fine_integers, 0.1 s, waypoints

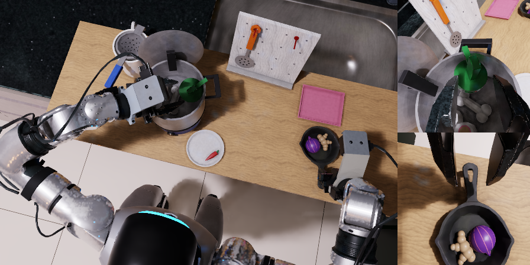R 251 -305 69, 41 11 -91, -26 97 0, 33. L 293 64 193, 61 -68 -42, -79 -57 -22, 37. Camera 66 -52 848, 24 7 -97, 29 -96 0
25085,-30481,6897,-3562,26857,763,3264,29256,6379,19251,20615,-12366,14744,3740

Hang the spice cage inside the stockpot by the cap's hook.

24914,-30370,6583,-3625,27073,789,3242,29367,6367,18212,21567,-12350,14327,3750
